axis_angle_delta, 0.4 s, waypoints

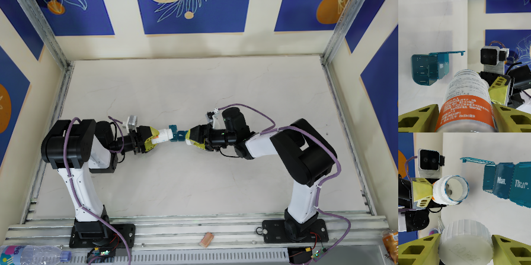R 304 21 83, 18 91 -37, 7 -39 -92, 40. L 324 143 75, 31 -94 -12, 1 -12 99, 43. Camera -178 -11 956, 50 0 -86, -2 -100 -2

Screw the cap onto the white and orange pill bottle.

right position: 0.0 0.0 0.0; gripper: 0.0
left position: 0.9 0.0 0.2; rotation: 0.42 -0.90 -0.14 41.8; gripper: 0.0
